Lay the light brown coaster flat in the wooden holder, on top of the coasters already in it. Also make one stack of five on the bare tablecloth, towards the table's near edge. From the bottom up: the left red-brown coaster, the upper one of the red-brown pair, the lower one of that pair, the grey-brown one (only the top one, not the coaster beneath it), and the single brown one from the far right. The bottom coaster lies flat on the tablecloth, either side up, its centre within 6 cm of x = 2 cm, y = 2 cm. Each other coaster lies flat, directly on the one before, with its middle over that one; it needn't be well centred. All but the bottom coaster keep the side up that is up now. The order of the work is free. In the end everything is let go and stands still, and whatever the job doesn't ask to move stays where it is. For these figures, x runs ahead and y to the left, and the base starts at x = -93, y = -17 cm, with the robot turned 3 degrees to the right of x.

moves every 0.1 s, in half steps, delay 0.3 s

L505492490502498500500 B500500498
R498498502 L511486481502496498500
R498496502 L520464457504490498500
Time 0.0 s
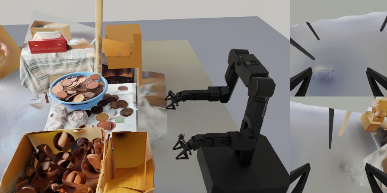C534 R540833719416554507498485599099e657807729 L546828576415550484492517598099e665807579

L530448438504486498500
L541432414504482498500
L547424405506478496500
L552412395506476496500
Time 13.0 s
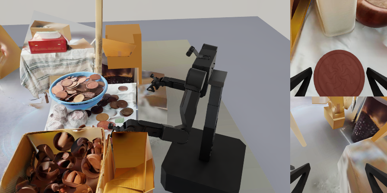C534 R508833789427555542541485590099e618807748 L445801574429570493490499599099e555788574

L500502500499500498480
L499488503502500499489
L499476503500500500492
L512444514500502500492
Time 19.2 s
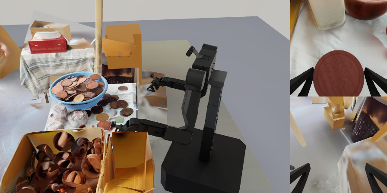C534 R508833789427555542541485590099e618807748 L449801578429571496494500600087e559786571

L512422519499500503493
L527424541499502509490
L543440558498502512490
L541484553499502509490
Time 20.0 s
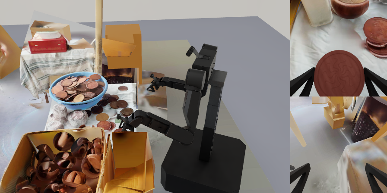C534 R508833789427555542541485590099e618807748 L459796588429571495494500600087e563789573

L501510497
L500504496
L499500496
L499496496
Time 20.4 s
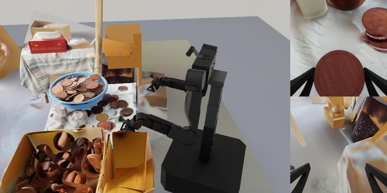C534 R508833789427555542541485590099e618807748 L460800590429570496495500600087e566791574

L499496496
L499496496
L499496498
L499496498
L499496498
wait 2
L499498498500500500514
L499498498502500499514
L499486498500500500511
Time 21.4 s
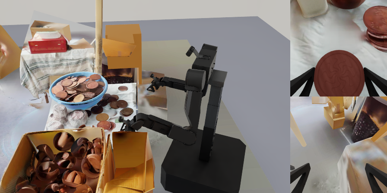C534 R508833789427555542541485590099e618807748 L460800590429570496495500600087e566791574

L497474499
L486448508
L477422518499504503500
L434416550499518509500
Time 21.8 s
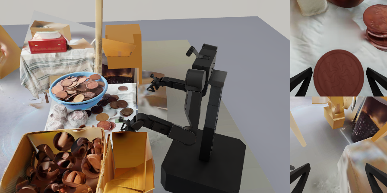C534 R508833789427555542541485590099e618807748 L460801589431572496494500600098e564790573

L404434577499530509500
L393474588501534502500
L393498577499534498500e397458511
L407510563499528498500e411460514
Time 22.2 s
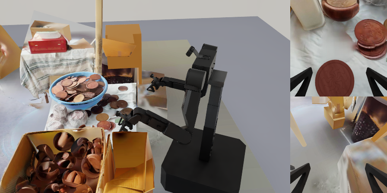C534 R508833789427555542541485590099e618807748 L451788598429571503505500600098e554786573

L416510549499520496500
L444524533500510496500
L463536521501504497500
L487538510
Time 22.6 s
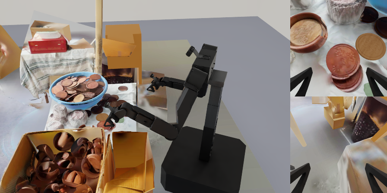C534 R508833789427555542541485590099e618807748 L433788612431570519526500596098e537781576

L497538510
L499518507
L500512506
L501510508
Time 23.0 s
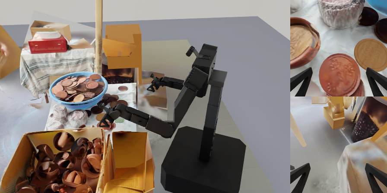C534 R508833789427555542541485590099e618807748 L428792614432570520528500596098e532779579

L501508508
L501508508
L501508508
L500506506
L500504504
hold
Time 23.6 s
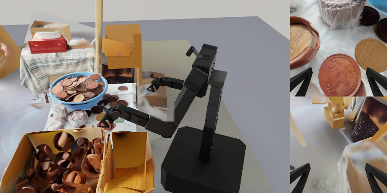C534 R508833789427555542541485590099e618807748 L428793615432570520528500596098e532779579

hold
hold
hold
hold
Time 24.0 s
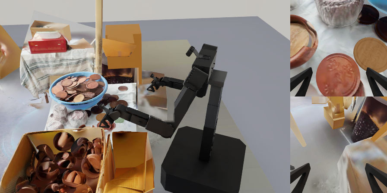C534 R508833789427555542541485590099e618807748 L428794615432571520528499596098e532780579

L501506497
L502512495
L504520494
L505528496
L505526496
L504518499
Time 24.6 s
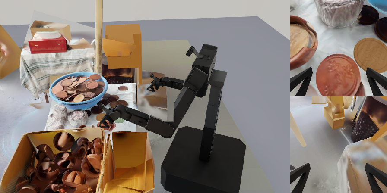C534 R508833789427555542541485590099e618807748 L428795615431570521529500596098e532780579

L503510497
L506508498
L506508498
L504506499
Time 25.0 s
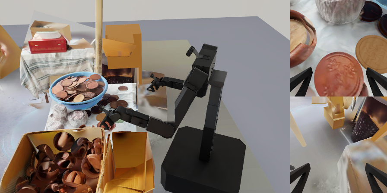C534 R508833789427555542541485590099e618807748 L428797615432570521528499596098e533781580

hold
L502502499
hold
hold
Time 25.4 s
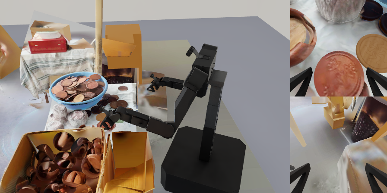C534 R508833789427555542541485590099e618807748 L428798615432571520528499596098e533781579

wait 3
L500500500500502500483
L500500500500502500483
L502488495500500500489
L505476491500500500492
L526454479501500502492
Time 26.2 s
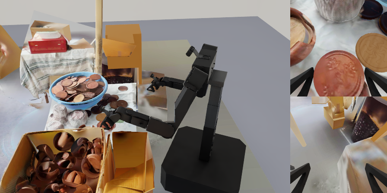C534 R508833789427555542541485590099e618807748 L428798615432571521529500596089e534781579

L543436463499500503492
L572438432497500508490
L589448416497502510490
L601474414498502505490
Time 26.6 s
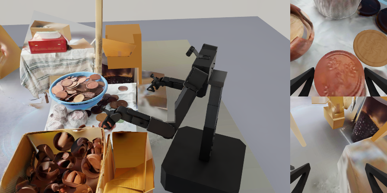C534 R509833789428555542541485590099e618807748 L434796613436574521529498596089e539780575

L591476422498500505490
L570482439497500508490
L556494451497502508490
L529510475
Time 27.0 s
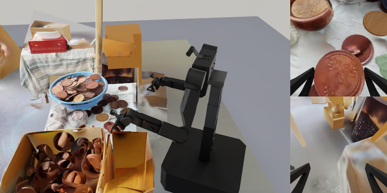C534 R508833789427555542541485590099e618807748 L452794596435573521528497596089e555778564

L510518492
L499514503
L498510501
L497504497
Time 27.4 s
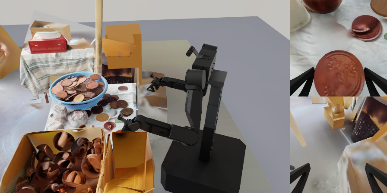C534 R508833789427555542541485590099e618807748 L460796589433571520529500596089e566777560

hold
hold
hold
L498500501501500502514
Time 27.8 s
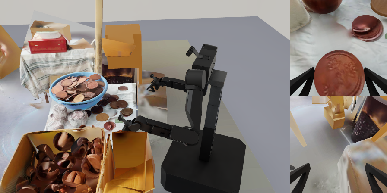C534 R508833789427555542541485590099e618807748 L460797589432571520529500596089e567778561

L498500501501500502511
L500490500502500499509
L499480498
L489460509501494502500
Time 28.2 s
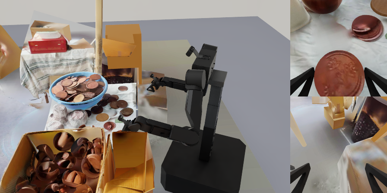C534 R508833789427555542541485590099e618807748 L460797590432571520529500596097e567778561

L478440522499490503500
L449436561498476505500
L433454590497462503500
L428472617505460502500
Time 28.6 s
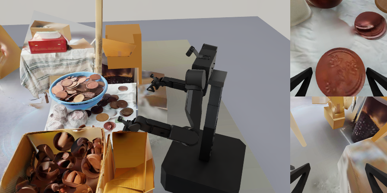C534 R508833789427555542541485590099e618807748 L459796589435574516522498597098e562780564

L435484612504458500500
L437492596506466500500
L440506582505472496500e409498584
L461528548502482495500e447496549
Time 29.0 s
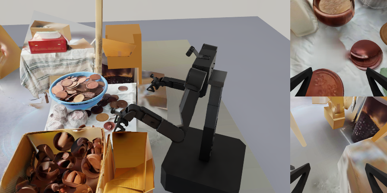C534 R508833789427555542541485590099e618807748 L446789603433574490487502599098e544785578

L476538527501494497500
L495538504
L501532502
L504518498
